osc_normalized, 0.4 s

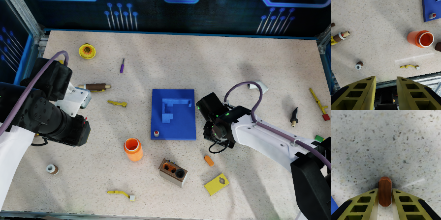R 327 -134 15, 24 -9 -97, -37 -93 -1, 15. L 240 258 236, 16 -4 -99, -21 -98 1, 26. Camera 34 34 826, 43 1 -90, 4 -100 1

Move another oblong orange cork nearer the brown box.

[-0.019, 0.000, 0.073, 0.000, 0.000, 0.000, 0.41, 0.000, 0.000, 0.000, 0.000, 0.000, 0.000, 0.47]
